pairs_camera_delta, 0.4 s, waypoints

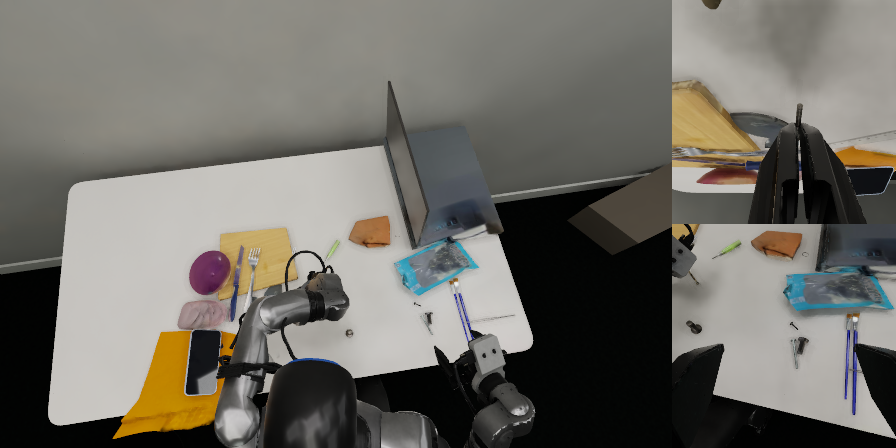R 244 240 797, -34 -45 82, 93 -32 21, 82. L -96 196 972, -46 38 80, 10 92 -38, 2. Camera 1020, 1 -38 -93

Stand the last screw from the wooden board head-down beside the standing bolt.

R: position x=+0 y=+0 z=+0 | L: position x=-9 y=-8 z=-1 rotation rx=+1.9 ry=+14.6 rz=-6.1 grip=-2
